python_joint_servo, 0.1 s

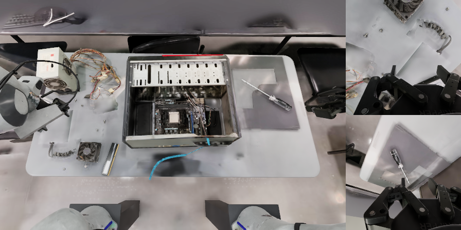R joints 21 -31 -53 -153 -3 145 -62, 416 -476 222, 35 23 -91, -55 83 -1, 55. L joints 43 -1 -20 -150 -1 145 -17, 381 470 92, -7 -4 -100, -63 78 1, 88. Camera 169 20 797, 33 -1 -94, 1 -100 1
right.servo_j([0.361, -0.533, -0.920, -2.669, -0.060, 2.524, -1.085])
right.gripper.move(0.055)
left.servo_j([0.743, -0.020, -0.352, -2.616, -0.014, 2.526, -0.290])
left.gripper.move(0.088)

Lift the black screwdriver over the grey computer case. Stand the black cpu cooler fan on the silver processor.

right.servo_j([0.515, -0.443, -1.074, -2.598, 0.006, 2.539, -1.234])
left.servo_j([0.708, -0.139, -0.366, -2.710, -0.070, 2.514, -0.200])
